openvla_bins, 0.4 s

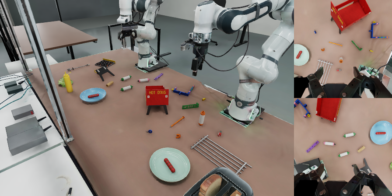R -154 -433 1497, 0 81 58, -93 21 -30, 84. L 281 -141 1038, 4 84 55, 50 -49 71, 84. Camera 806, 0 -84 -55

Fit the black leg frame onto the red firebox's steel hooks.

133 130 129 127 124 125 255 130 126 136 127 135 134 255
